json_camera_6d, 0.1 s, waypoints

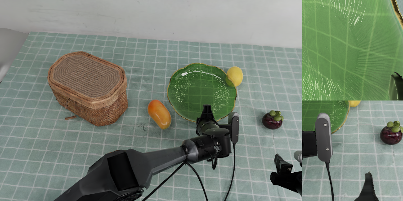R 334 145 562, 7 -35 93, 100 6 -5, 56. L 173 76 802, 3 -13 99, -1 99 13, 6. Camera 739, 0 -57 -82
{"right": {"position": [0.334, 0.145, 0.562], "rotation": [0.039, -0.935, -0.352, 0.997, 0.060, -0.047], "gripper": 0.056}, "left": {"position": [0.173, 0.076, 0.802], "rotation": [1.000, 0.015, -0.024, -0.011, 0.992, 0.128], "gripper": 0.006}}

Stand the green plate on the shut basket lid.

{"right": {"position": [0.334, 0.145, 0.562], "rotation": [0.041, -0.936, -0.351, 0.997, 0.061, -0.045], "gripper": 0.057}, "left": {"position": [0.151, 0.051, 0.756], "rotation": [0.998, 0.042, -0.037, -0.041, 0.998, 0.039], "gripper": 0.000}}
